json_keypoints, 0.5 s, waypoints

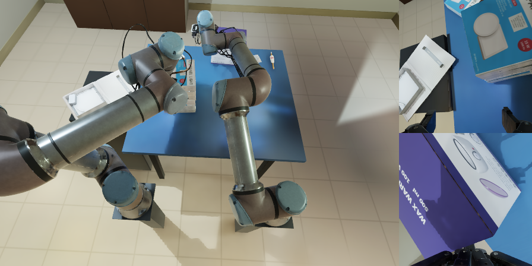R 957 -6 142, 61 -13 -78, -56 62 -55, 0. L 416 231 304, 28 35 -89, -9 -91 -39, 88. Camera -189 28 986, 49 1 -87, 5 -100 2
{"right": {"points": [883.9, 10.0, 235.9, 963.0, -12.0, 147.8, 951.8, 0.5, 136.9]}, "left": {"points": [382.0, 188.8, 411.0, 410.6, 182.1, 282.8, 420.7, 280.5, 325.1]}}

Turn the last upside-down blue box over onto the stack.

{"right": {"points": [880.1, 4.3, 238.5, 959.4, -17.6, 150.5, 948.2, -5.1, 139.6]}, "left": {"points": [381.9, 188.9, 410.9, 410.4, 182.4, 282.8, 420.6, 280.5, 325.0]}}
